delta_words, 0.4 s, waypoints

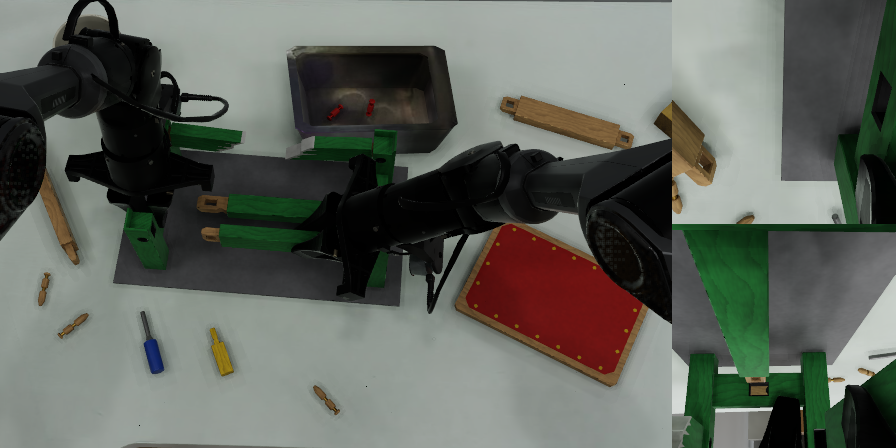R -28 866 360, -70 71 6, -9 0 -100, 14. L -196 892 405, -1 98 -18, 100 0 -8, 14. Camera 955, 0 92 40, 100 0 0

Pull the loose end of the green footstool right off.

R right 1 down 2 near 1 tipaway 0 close 14 L left 7 up 27 away 2 cw 4 close 14
